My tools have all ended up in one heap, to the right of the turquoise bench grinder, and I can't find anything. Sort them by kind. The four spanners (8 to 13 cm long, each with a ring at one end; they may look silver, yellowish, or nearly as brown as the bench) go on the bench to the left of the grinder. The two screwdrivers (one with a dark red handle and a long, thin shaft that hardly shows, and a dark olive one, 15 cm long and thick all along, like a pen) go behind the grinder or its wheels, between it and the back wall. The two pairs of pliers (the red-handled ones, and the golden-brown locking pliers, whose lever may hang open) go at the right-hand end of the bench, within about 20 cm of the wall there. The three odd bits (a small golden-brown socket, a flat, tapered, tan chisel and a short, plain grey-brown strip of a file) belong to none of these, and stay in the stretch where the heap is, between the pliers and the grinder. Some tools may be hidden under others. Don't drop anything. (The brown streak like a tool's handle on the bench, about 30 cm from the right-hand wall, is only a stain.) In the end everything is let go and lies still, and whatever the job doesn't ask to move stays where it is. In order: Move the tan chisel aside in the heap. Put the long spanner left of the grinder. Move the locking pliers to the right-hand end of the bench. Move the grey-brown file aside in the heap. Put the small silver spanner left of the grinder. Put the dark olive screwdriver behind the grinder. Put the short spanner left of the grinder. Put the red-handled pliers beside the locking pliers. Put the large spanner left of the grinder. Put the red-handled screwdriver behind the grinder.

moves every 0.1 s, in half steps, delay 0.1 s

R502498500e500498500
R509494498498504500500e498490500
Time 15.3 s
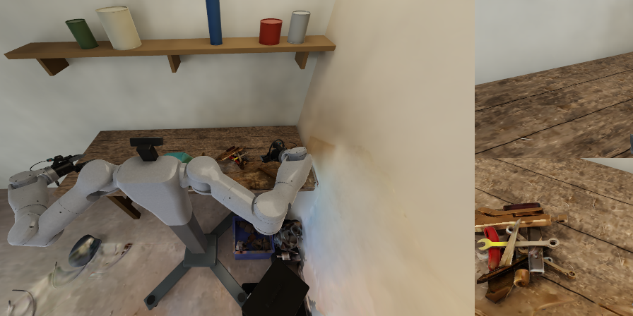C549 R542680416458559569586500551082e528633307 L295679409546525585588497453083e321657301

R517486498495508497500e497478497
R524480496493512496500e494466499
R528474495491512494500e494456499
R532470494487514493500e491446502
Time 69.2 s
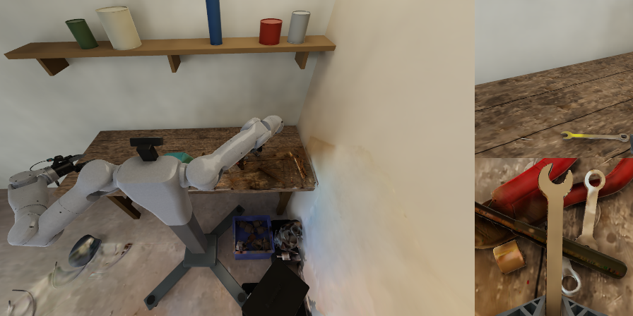C549 R522711449448585492488502599007e523623394 L295679409546525585588497453083e321657301

R501480502
hold
hold
hold
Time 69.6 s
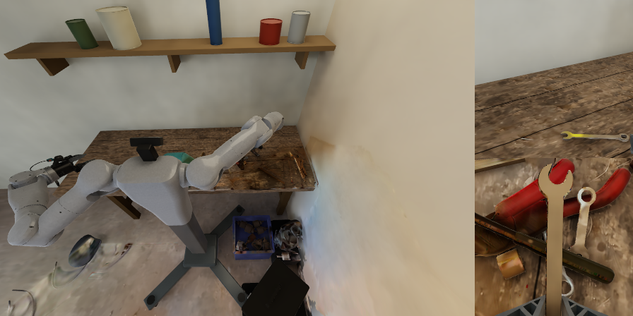C549 R522709450448585493488501599007e524621393 L295679409546525585588497453083e321657301

hold
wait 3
R474500504500504500494
R447498507500506500494
R409492510502508500494
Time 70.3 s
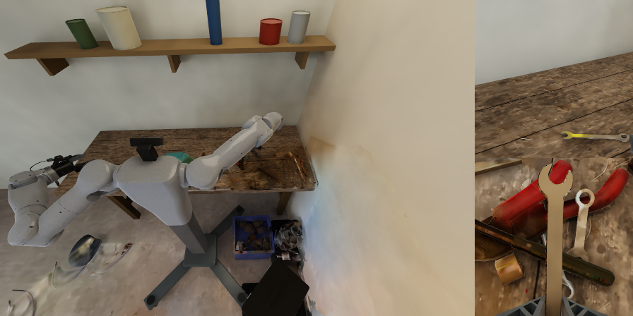C549 R519709450448585494491501600007e523618392 L295679409546525585588497453083e321657301

R383488514502508500494
R367486512502508500494
R365486512500508500494
R364488509500510500494
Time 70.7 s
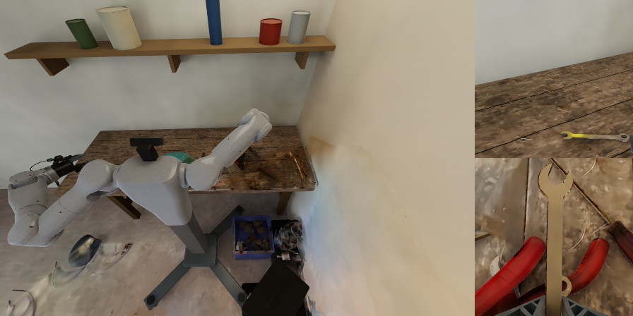C549 R497708453448585500500500600007e520609391 L295679409546525585588497453083e321657301

R361490511502510500494
R359490510502508500494
R360492508500508500494
R360496506500510500494
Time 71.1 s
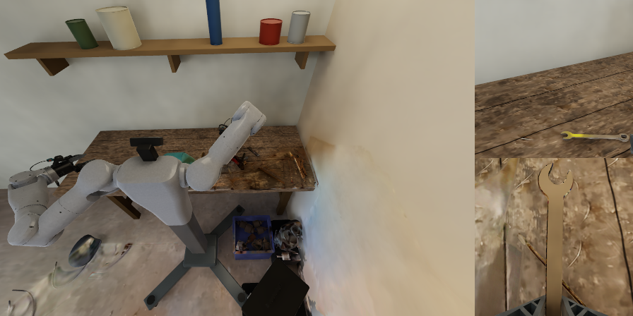C549 R471707456448585506510499600007e514603394 L295679409546525585588497453083e321657301

R360498506500510500494
R361502503500510502494
R359502502500510502494
R360506498500510502494
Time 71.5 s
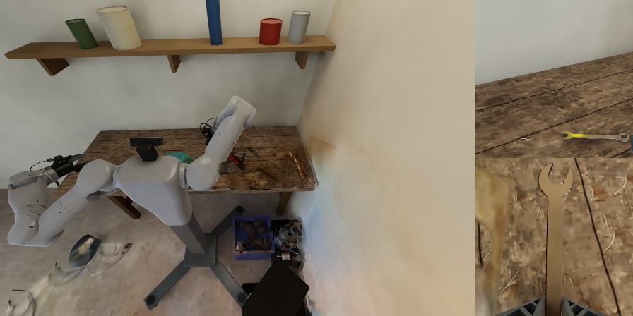C549 R444706458448585512520499598007e504600400 L295679409546525585588497453083e321657301

R360506498500510500494
R361508496500512500494
R356508497500512502494
R357512495499510504494
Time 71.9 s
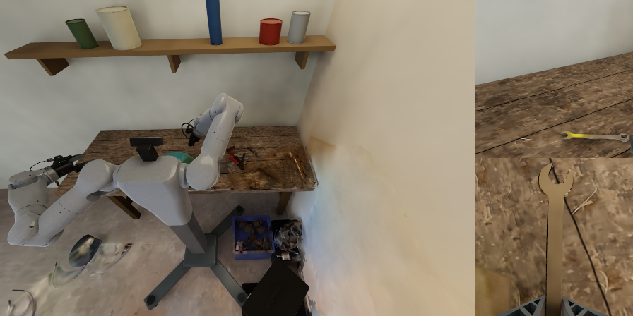C549 R417707460449584518532498595007e491601407 L295679409546525585588497453083e321657301

R358512498500510502494
R359514496500512502494
R357512495501510504494
R357512495501510504494
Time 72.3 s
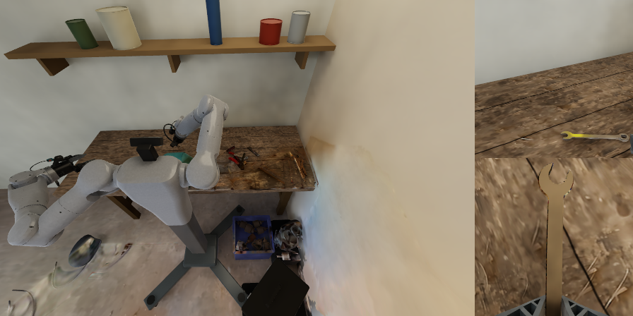C549 R390708461450583524542499591007e474606413 L295679409546525585588497453083e321657301

R357512495501510504494
R355520493499510504494
R357530493499510504494
R381562491499506504494
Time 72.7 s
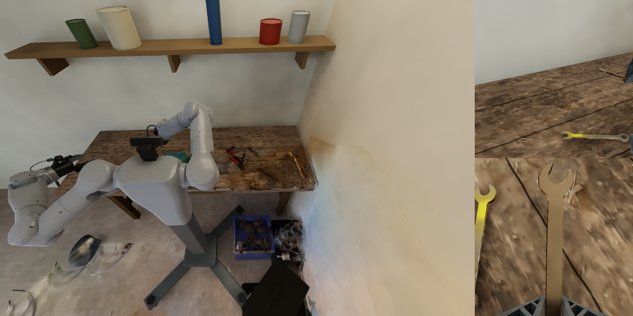C549 R364711462450582529550499587007e456615415 L295679409546525585588497453083e321657301

R406588487500502502494
R446592486
R466576487
R484554492
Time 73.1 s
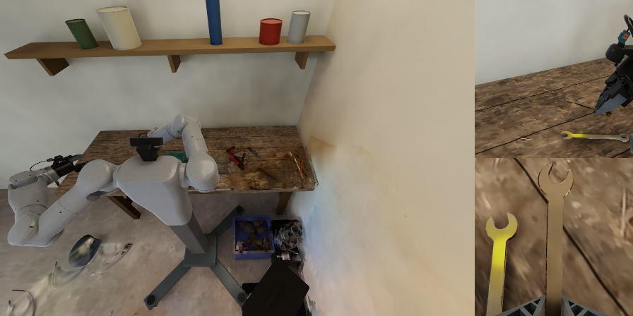C549 R349727462450581530552500585007e441631413 L295679409546525585588497453083e321657301

R491540494e478524490
R495520495500500502514e485508492
R497508497502500500510
R499502498500500500507
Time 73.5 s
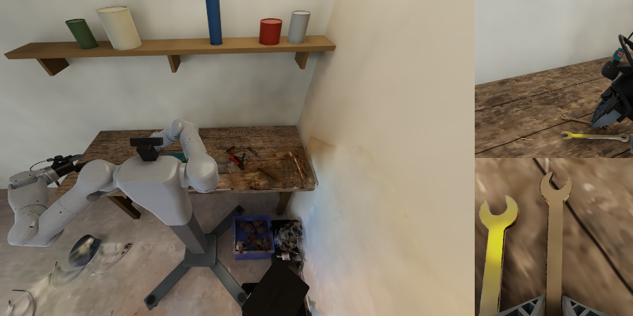C549 R348731461450581531552500585012e438635412 L295679409546525585588497453083e321657301

R497502495
R499502496
R499502498
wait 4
R506474500
R513446499
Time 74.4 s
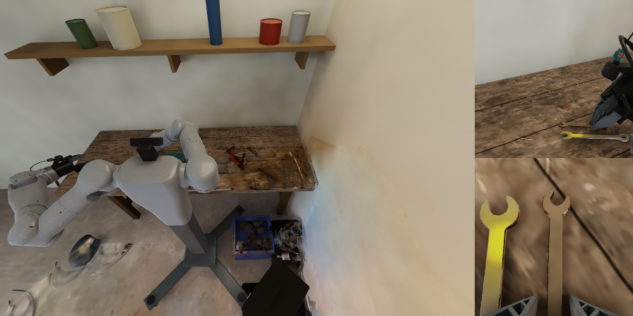C549 R348731460450581530552501585016e439632413 L295679409546525585588497453083e321657301

R524402504494508499500
R532378506486518499500
R565386506482526498500
R600408504480528497500
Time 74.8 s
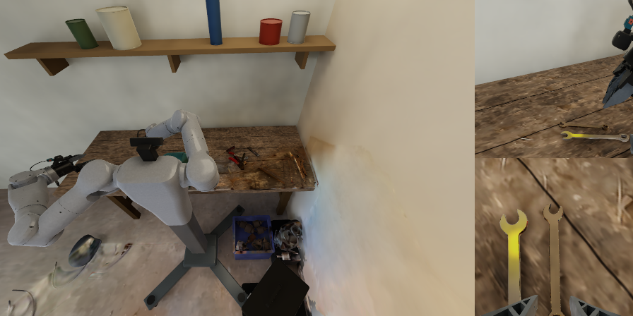C549 R353715459454585527559507580016e445621413 L295679409546525585588497453083e321657301

R628442501483526496500
R636460501486526497500
R641474496484526496500
R643476496484528496500
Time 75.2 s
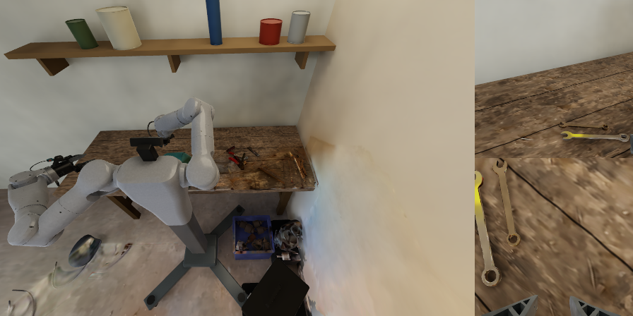C549 R377706456462590522573515567016e463608413 L295679409546525585588497453083e321657301

R643478496484528496500
R641478496485528494500
R641478498487528495504
R639478496487528495500
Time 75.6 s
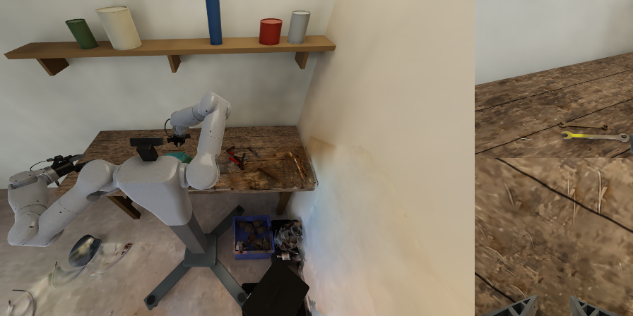C549 R405703454469594517585518550017e482601409 L295679409546525585588497453083e321657301

R642478494487530495500
R641478496489530493500
R639478496489530493500
R638480493489530493500
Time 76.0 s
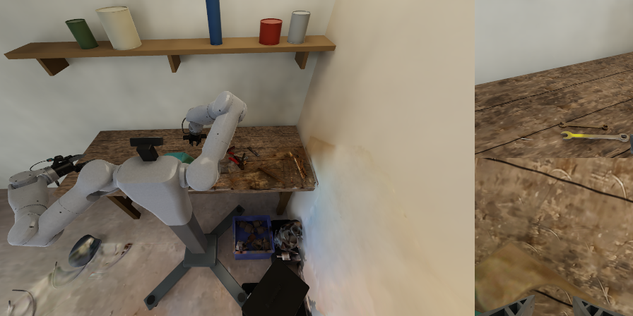C549 R433701452478597513594518530019e498596400 L295679409546525585588497453083e321657301

R638480493489530493500
R638480493489530493500
R637480495492530492500
R637480495494530492500
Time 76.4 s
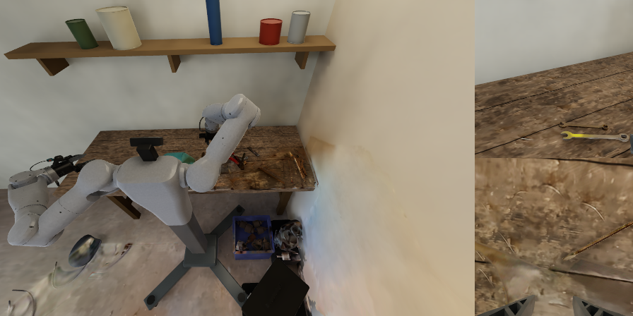C549 R465698449487599506599512507019e511594389 L295679409546525585588497453083e321657301

R637478495494530492505
R637480495494530490505
R637480497494530490500e509482463
R635480495494530490500e499478471
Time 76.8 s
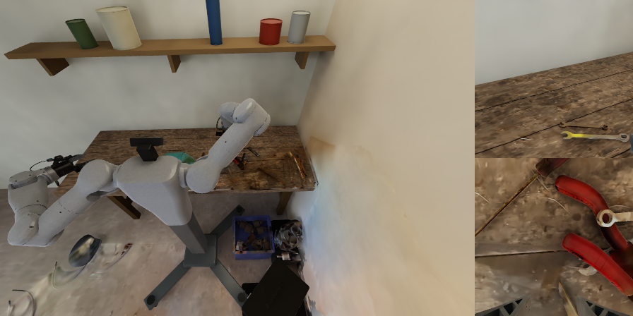C549 R489696446494600502599507489024e517593381 L295679409546525585588497453083e321657301

R616482498497526489500
R593484498498520491500
R549490500499510496500
R517494504e492492500
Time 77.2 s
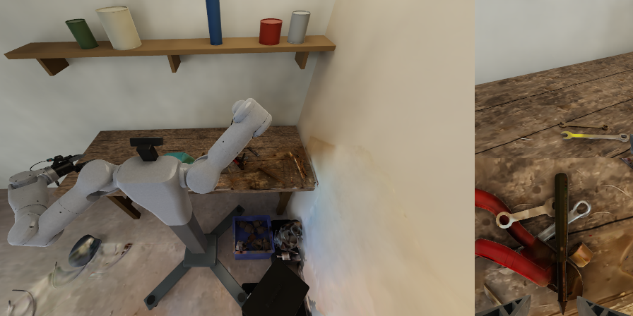C549 R509694445500600499596500473024e517591377 L295679409546525585588497453083e321657301

R501496504e489490501
R503496503
hold
hold
